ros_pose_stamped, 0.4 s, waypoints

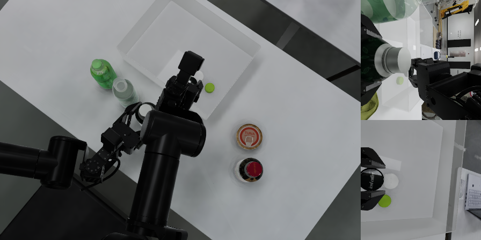R 651 -60 81, 61 9 -79, 15 -99 0, 37. L 505 -21 80, 96 -5 -26, -5 -100 -1, 65. Camera 409 -205 1027, 14 11 -98, 61 -80 0
right_pose: {position: {x: 0.6510, y: -0.0598, z: 0.0812}, orientation: {x: -0.943, y: -0.071, z: -0.326, w: 0.023}}
right_gripper: {position: 0.0373}
left_pose: {position: {x: 0.5049, y: -0.0210, z: 0.0800}, orientation: {x: 0.794, y: -0.023, z: 0.607, w: 0.014}}
left_gripper: {position: 0.0652}

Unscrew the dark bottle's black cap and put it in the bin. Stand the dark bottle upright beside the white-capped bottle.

right_pose: {position: {x: 0.6566, y: -0.0577, z: 0.0691}, orientation: {x: -0.942, y: -0.073, z: -0.326, w: 0.022}}
right_gripper: {position: 0.0000}
left_pose: {position: {x: 0.5038, y: -0.0222, z: 0.0713}, orientation: {x: 0.793, y: -0.024, z: 0.609, w: 0.016}}
left_gripper: {position: 0.0244}
